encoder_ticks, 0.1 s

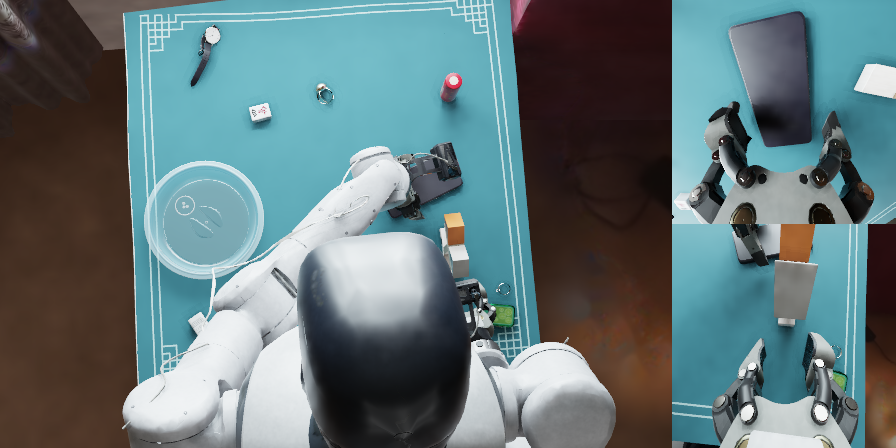R joints -142 -81 83 -114 -91 7 2, 177 -208 51, 78 6 -63, 12 -99 5, 54. L joints 46 -108 -39 -37 83 -29 -49, 386 -139 16, 9 -33 -94, -97 -22 -1, 102. Camera 81 35 1677, 15 -1 -99, -8 -100 0
430,1131,2997,749,1013,2129,2067,54,2575,821,1608,1622,2997,1713,1493,102

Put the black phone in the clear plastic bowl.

389,1134,2998,718,1008,2135,2059,54,2562,822,1642,1638,2960,1732,1505,89
